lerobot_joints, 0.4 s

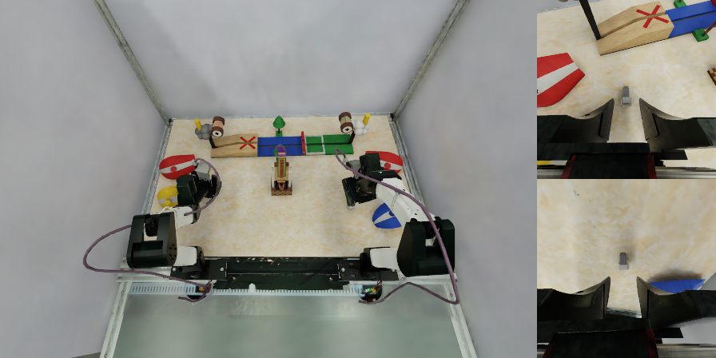R joints 3 75 47 -43 -3 -11, 248 -287 74, 32 8 -95, 25 -97 0, 50. L joints 4 79 19 33 18 9, 343 287 61, 87 -24 -44, -27 -96 1, 49. Camera -156 12 972, 49 4 -87, 1 -100 -4
{"right_j1.pos": 3.4, "right_j2.pos": 74.9, "right_j3.pos": 47.1, "right_j4.pos": -42.8, "right_j5.pos": -3.1, "right_j6.pos": -11.2, "right_grip.pos": 56, "left_j1.pos": 3.9, "left_j2.pos": 79.3, "left_j3.pos": 19.1, "left_j4.pos": 32.6, "left_j5.pos": 17.8, "left_j6.pos": 8.7, "left_grip.pos": 55}

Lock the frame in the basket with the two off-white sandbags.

{"right_j1.pos": 3.2, "right_j2.pos": 75.5, "right_j3.pos": 44.9, "right_j4.pos": -39.5, "right_j5.pos": -4.0, "right_j6.pos": -12.2, "right_grip.pos": 55, "left_j1.pos": 4.0, "left_j2.pos": 79.0, "left_j3.pos": 18.9, "left_j4.pos": 33.2, "left_j5.pos": 17.8, "left_j6.pos": 8.7, "left_grip.pos": 54}
